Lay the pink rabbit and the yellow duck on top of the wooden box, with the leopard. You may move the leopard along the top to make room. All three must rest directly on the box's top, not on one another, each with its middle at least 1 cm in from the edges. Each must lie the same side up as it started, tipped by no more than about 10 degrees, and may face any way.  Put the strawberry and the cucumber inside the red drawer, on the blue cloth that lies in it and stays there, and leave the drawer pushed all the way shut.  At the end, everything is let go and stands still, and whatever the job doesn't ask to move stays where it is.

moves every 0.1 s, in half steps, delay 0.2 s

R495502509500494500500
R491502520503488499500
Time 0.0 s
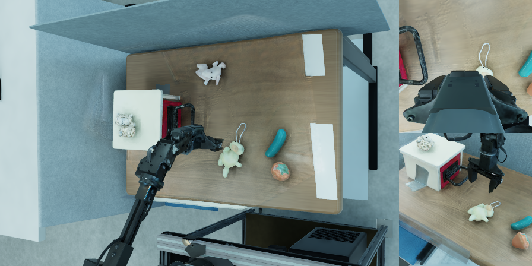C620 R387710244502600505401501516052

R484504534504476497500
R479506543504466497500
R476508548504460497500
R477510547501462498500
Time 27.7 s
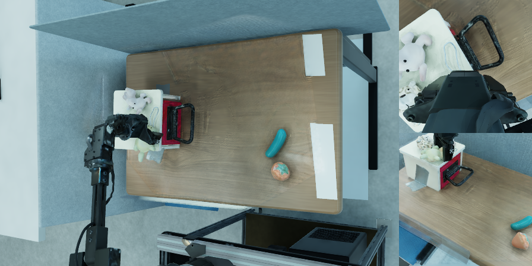C620 R351703250500600500416500554045

R500476500
R502456501
R501442503
R503438504
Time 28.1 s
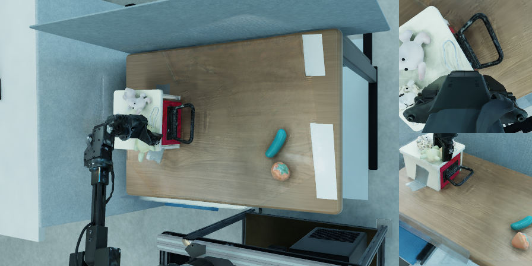C620 R351702249500600498415501553045

R507440504
R507462504
R503482504
R504494500
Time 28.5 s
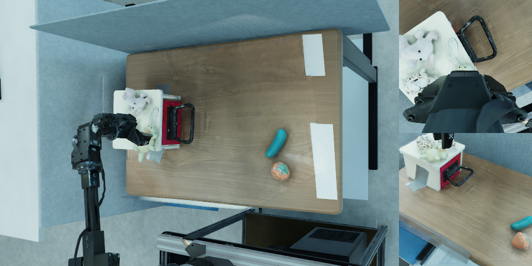C620 R351692249500600498415501553045

R504494500
R504494500
R502494501
hold
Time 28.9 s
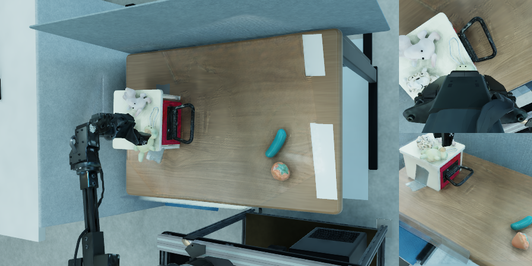C620 R351692249500600498415501553045

hold
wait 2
R516494504500494500500
R531488505500488500500
R549508510502486501500
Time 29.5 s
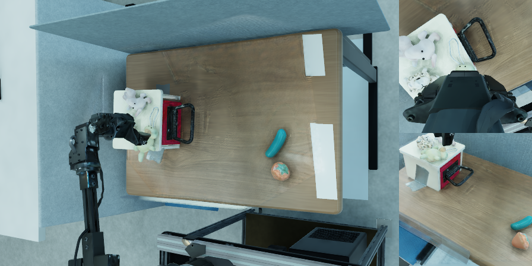C620 R352691249500600498414501552045

R560530514502482501500
R560540514500482500500
R550556509497484501500
R540568506499486502500
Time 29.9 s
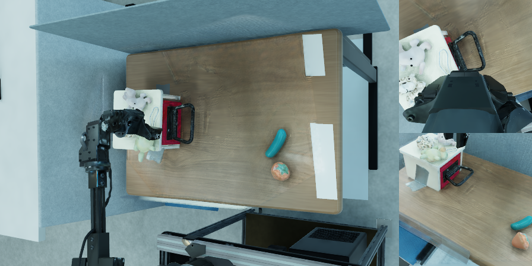C620 R361691252500600501408500539045

R533570502497488501500
R529572502497486501500
R526576503497486501500
R516552500496494500500
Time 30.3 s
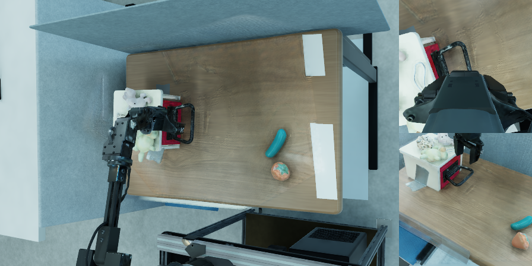C620 R369702254500600502404500527045

R508550498
R505560498
R507564495
R513560493
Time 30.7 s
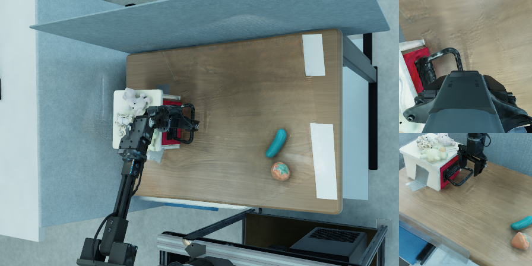C620 R372712255500600502403500522045

R535536494
R557518492
R574506494
R588504493
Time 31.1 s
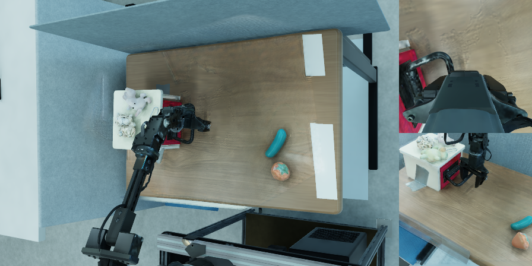C620 R375720254499600500402499520045

R581504494498508499500
R581504494500508500500
R583508493
R562506495498506499500
